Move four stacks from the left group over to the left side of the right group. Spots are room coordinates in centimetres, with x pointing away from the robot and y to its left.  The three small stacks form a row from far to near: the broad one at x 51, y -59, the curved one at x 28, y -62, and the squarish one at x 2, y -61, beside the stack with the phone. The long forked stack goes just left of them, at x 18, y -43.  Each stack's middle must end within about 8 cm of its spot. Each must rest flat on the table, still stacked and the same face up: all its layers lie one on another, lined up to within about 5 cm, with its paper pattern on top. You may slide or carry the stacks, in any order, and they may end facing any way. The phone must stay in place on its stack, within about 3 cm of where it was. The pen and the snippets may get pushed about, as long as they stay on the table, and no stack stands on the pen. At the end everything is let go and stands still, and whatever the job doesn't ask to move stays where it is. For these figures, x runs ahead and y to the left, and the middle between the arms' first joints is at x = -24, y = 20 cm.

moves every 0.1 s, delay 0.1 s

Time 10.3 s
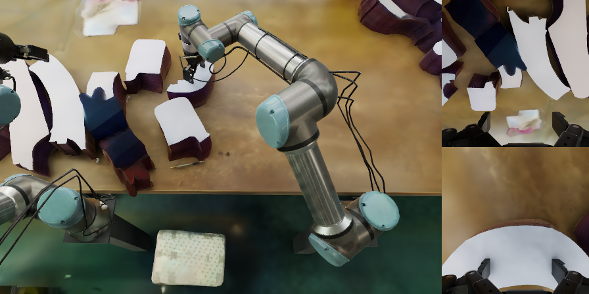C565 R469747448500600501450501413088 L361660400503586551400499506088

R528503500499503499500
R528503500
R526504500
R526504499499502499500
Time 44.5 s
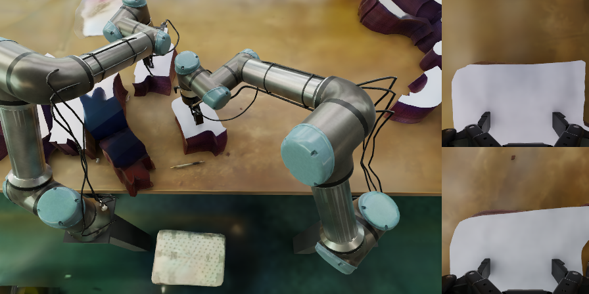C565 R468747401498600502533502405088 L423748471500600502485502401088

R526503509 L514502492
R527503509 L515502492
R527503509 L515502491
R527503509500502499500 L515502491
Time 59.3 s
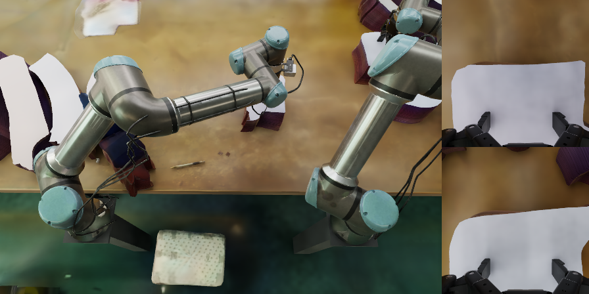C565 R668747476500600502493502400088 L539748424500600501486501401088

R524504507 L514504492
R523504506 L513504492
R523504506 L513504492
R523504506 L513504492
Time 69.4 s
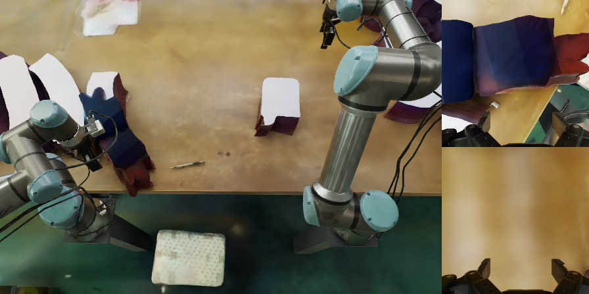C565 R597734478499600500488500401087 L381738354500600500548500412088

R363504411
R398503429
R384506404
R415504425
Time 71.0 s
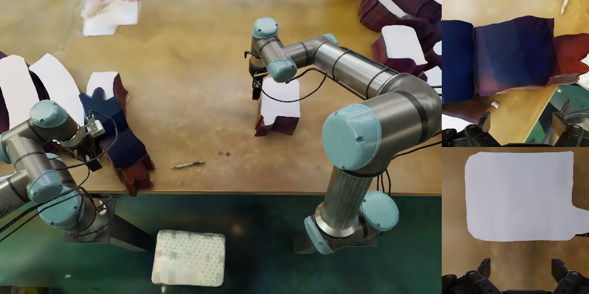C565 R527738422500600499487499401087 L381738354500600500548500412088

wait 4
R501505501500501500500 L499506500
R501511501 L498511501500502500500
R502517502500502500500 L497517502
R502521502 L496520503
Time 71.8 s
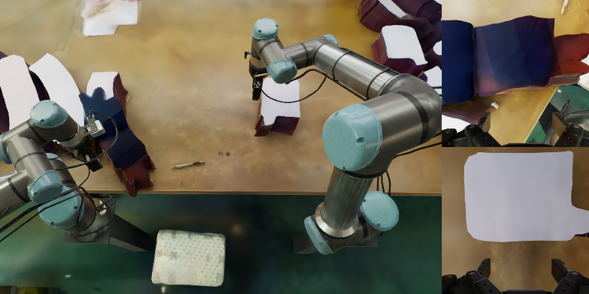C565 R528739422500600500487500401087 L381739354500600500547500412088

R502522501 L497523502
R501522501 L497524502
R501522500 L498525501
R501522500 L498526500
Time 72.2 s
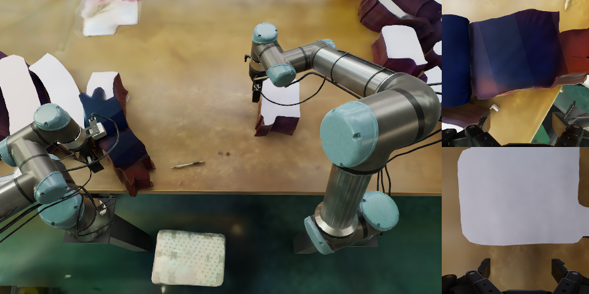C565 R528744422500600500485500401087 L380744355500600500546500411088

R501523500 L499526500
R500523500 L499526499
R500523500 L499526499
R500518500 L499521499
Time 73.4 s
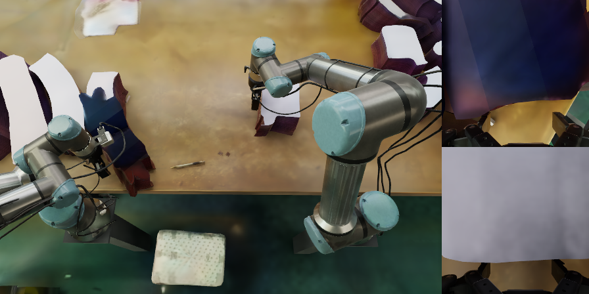C565 R529758422500600500485500401087 L381760355500600500546500411088

R514507497 L513507509
R517505495 L515504512
R520503493 L516503515
R522501492 L517501517
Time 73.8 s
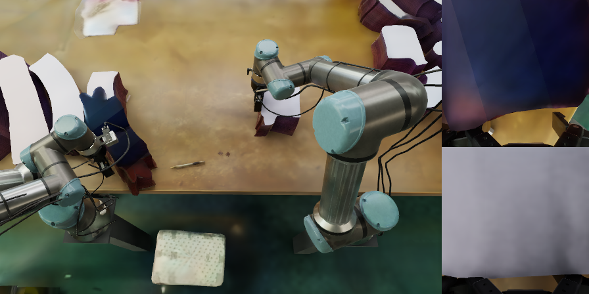C565 R532760421500600500485500401087 L384762357500600500546500411088

R523501491 L518500518
R524501491 L518500518
R524501491 L518500518
R521501492 L516500516
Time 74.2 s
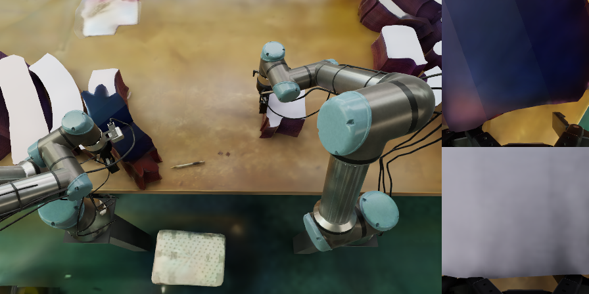C565 R537760419500600500485500401087 L388762361500600500546500411088

R521501492 L507500516
R521501492 L498500516
R522501492 L491500517
R523500491 L486500517
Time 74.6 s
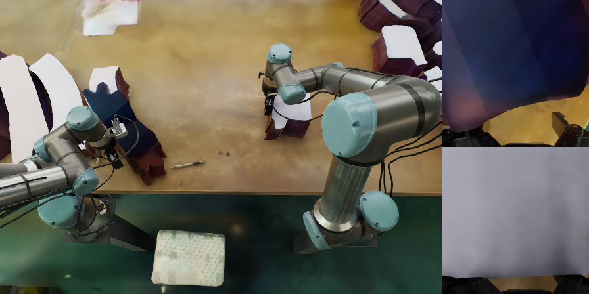C565 R542760417500600500485500401087 L391762365500600500546500411088

R518500493 L488500513
R518500493 L486500513500499500500
R519501493 L485500513
R521501493 L484500515
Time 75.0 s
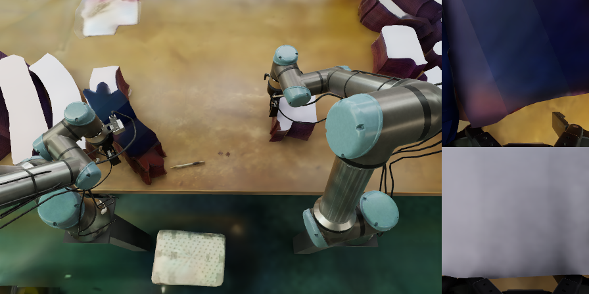C565 R547760415500600500485500401087 L388762368500600500546500411088

R522501492 L483500516500498500500
R518501494 L486500513
R518500493 L487500514
R519500493 L488501515
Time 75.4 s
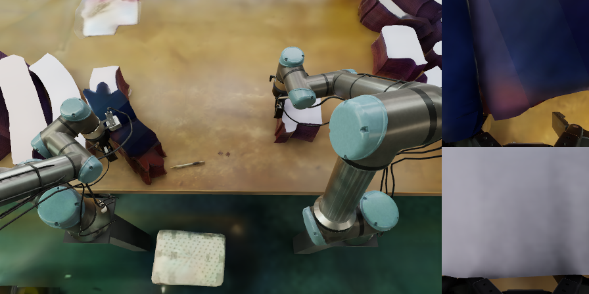C565 R551760413500600500485500401087 L384762372500600500548500412088

R520500492 L487501517
R522501492 L487501519
R523501491 L486500520
R523501491 L486500521500499500500
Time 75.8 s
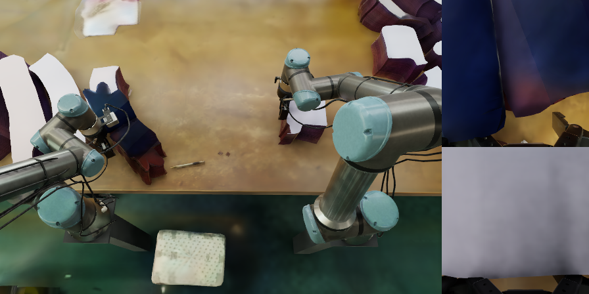C565 R556760411500600500485500401087 L381762376500600500548500412088

R520501493 L488500517
R520500493 L488500517
R520500493 L488500517
R521500492 L487500518
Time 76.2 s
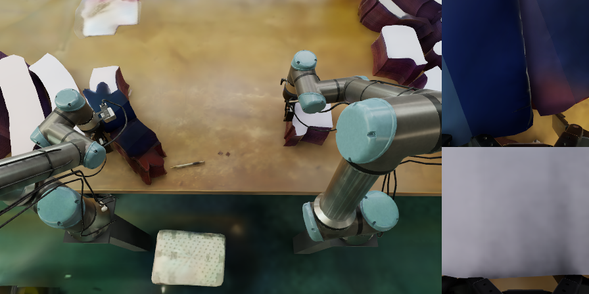C565 R561760409500600500485500401087 L378762380500600500549500413088

R522500491 L487501520500499500500
R523501491 L486501520
R523501491 L486501521
R520501493 L488501517
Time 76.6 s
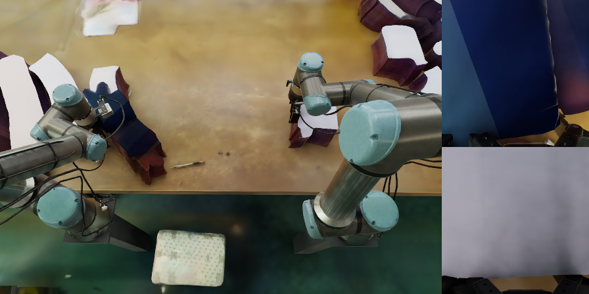C565 R566760407500600500485500401087 L376762385500600500549500413088

R520501493 L493500518
R520500492 L498500519
R521500492 L502500521
R520500492 L504500521
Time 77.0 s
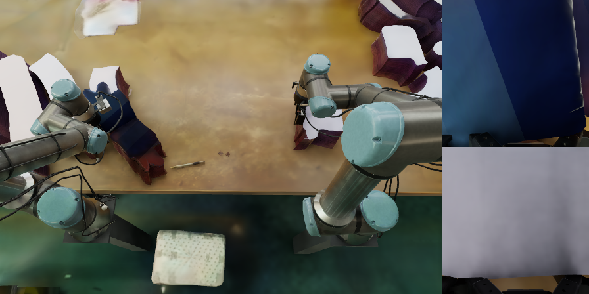C565 R571760405500600500485500401087 L374762390500600500550500413088

R519500493 L507501520
R517501494 L511501519
R515501494 L514500519
R514501495 L516500518
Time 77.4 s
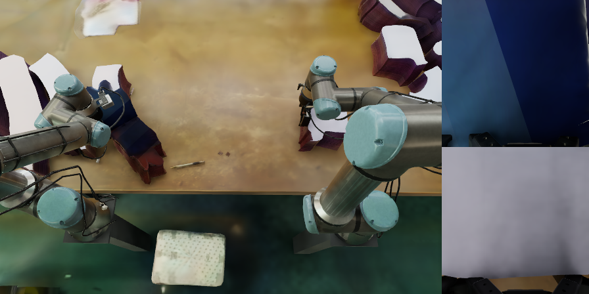C565 R575760403500600500485500401087 L375762394500600500550500413088

R514501495 L518500518
R513500495 L519500518
R513500495 L519500518
R512500495 L518500516
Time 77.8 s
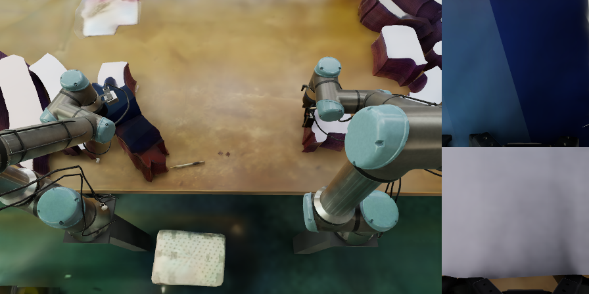C565 R578760402500600500485500401087 L379762398500600500550500413088

R512500495 L518500516
R513501495 L518500515
R513501495 L519500515
R513501495 L520501515
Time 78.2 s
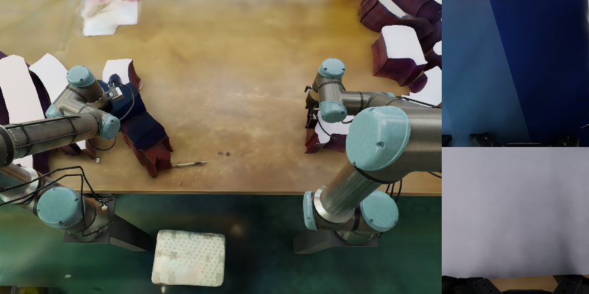C565 R581760401500600500485500401087 L384762402500600500550500413088

R513500495 L521501515
R513500495 L521501515
R514500495 L521500515
R513500495 L519500514
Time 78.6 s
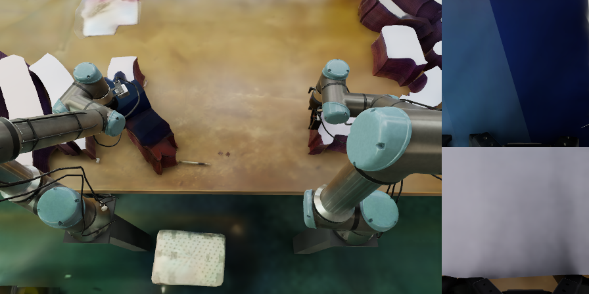C565 R584760399500600500485500401087 L389762405500600500550500413088

R513501495 L520500513
R512501495 L520500513500499500500
R513501495 L521500513
R513500495 L522501513
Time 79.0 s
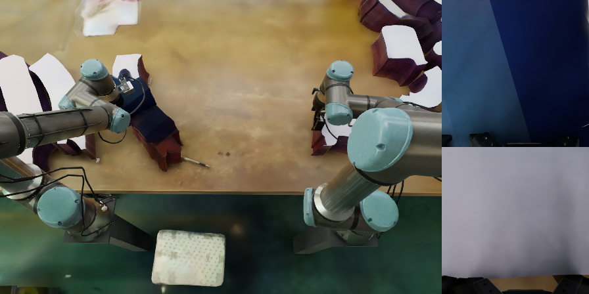C565 R587760398500600500485500401087 L393762408500600500550500413088

R513500495 L522501513
R513500495 L522501513
R513500495 L522501513
R512501495 L520500512
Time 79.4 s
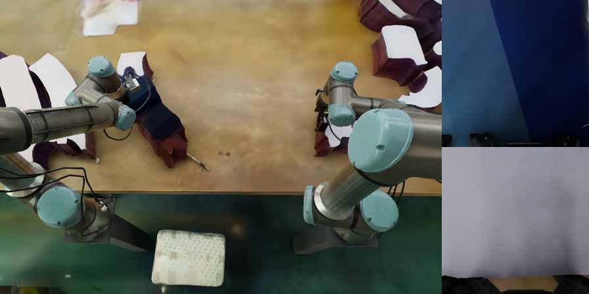C565 R590760397500600500485500401087 L399762411500600500550500414088

R512501495 L521500511
R512501495 L521500511
R513500495 L522500511
R513500495 L523501511
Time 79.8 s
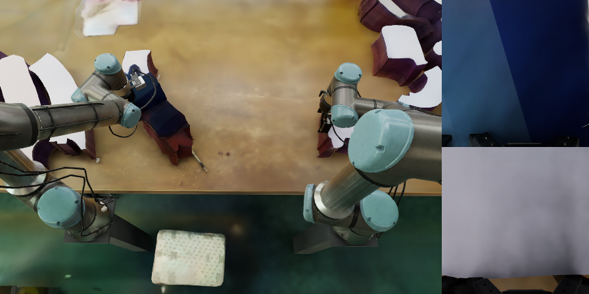C565 R593760396500600500485500401087 L404762413500600500550500414088

R513500495 L523501511500501500500
R513500495 L523501511
R513501495 L523501511
R512501495 L521500510
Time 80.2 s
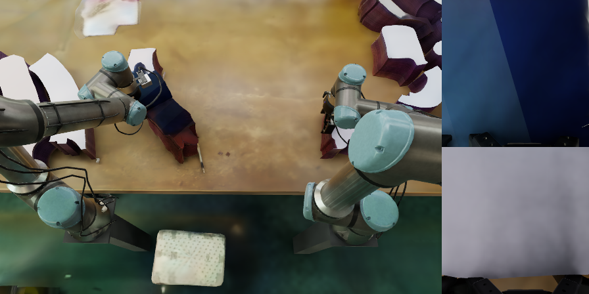C565 R596760395500600500485500401087 L409762416500600500550500413088

R513501495 L522500510500502500500
R513501495 L522500509
R513500495 L523500510
R513500495 L523501510
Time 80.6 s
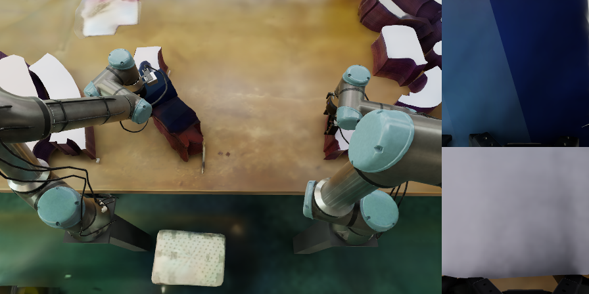C565 R599760393500600500485500401087 L414762418500600500549500413088

R513500495 L524501510500502500500
R513500495 L524501509
R513501495 L524501509
R512501495 L522501508500502500500
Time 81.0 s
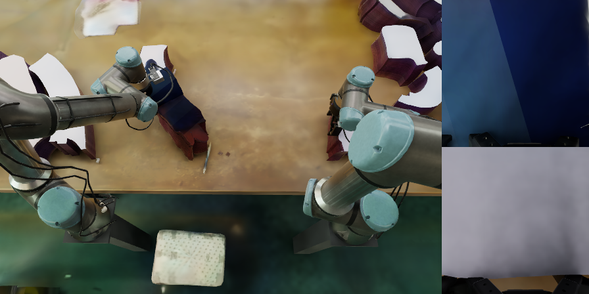C565 R602760392500600500485500401087 L420762420500600500548500412088

R512501495 L522501508
R512500495 L522500508500502500500
R513500495 L523500508
R513500495 L524500508500503500500
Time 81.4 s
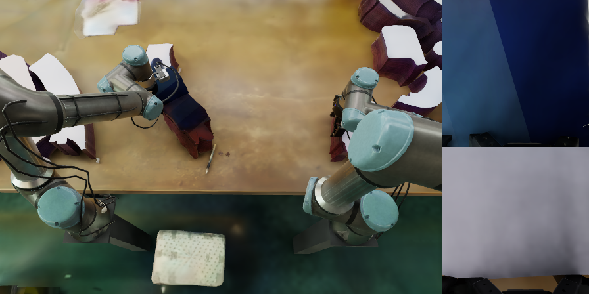C565 R605760391500600500485500401087 L425762422500600500547500412088

R513500495 L524501508
R513501495 L525501508
R513501495 L525501508500503500500
R512501495 L523501507
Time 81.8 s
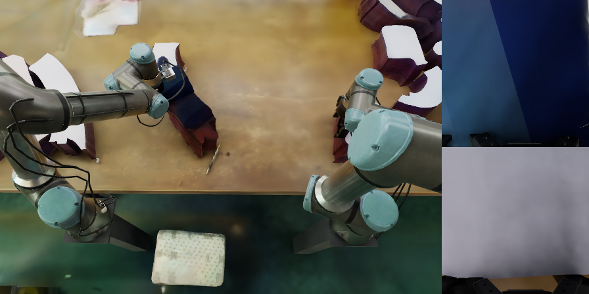C565 R608760390500600500485500401087 L431762423500600500545500411088

R512501495 L523501507
R512500495 L523501506500502501500
R513500495 L524500506500502501500
R513500495 L524500506500503500500
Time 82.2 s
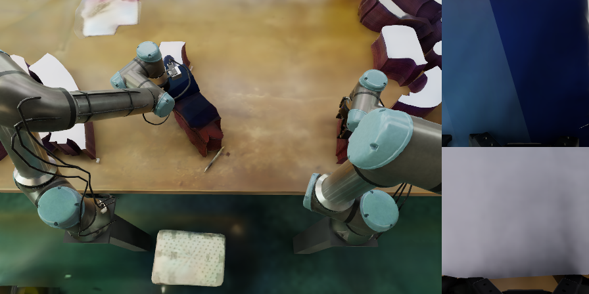C565 R611760389500600500485500401087 L436762425500600500544500410088

R513500494 L525500506
R513501494 L525501506
R513501494 L525501506500503500500
R512501495 L524501505
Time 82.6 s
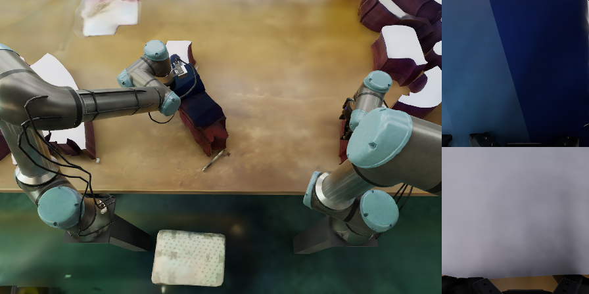C565 R614760387500600500485500401087 L442762426500600500542500409088

R512501495 L524501504
R512500495 L524501504500502500500
R512500495 L524501504500502500500
R513500495 L525501504500503500500
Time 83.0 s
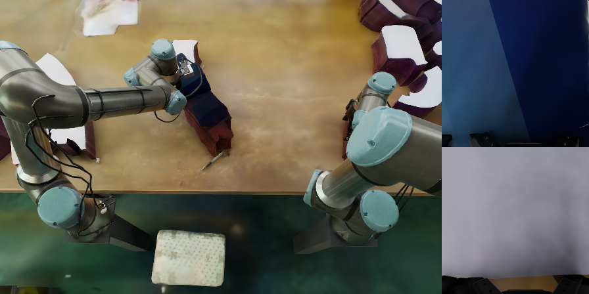C565 R617760386500600500485500401087 L447762427500600500540500408088

R513500495500499500500 L525501504
R513501495 L525501504
R513501494 L526501504500503500500
R512501495 L524501503
